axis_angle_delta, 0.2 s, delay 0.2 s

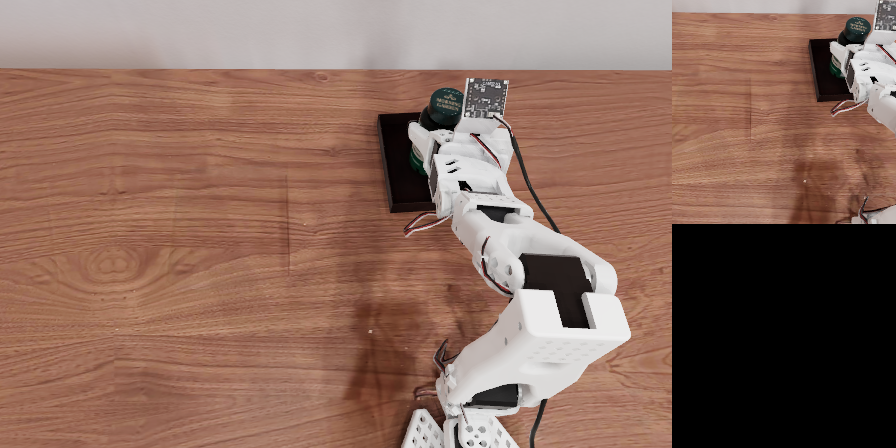R 307 -43 65, 88 -16 -45, -17 -99 1, 49. Camera 5 118 456, 44 -6 -89, -9 -100 2

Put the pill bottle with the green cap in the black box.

position: -0.1 -0.2 -0.1; rotation: 0.26 0.95 -0.19 1.0; gripper: 7.0
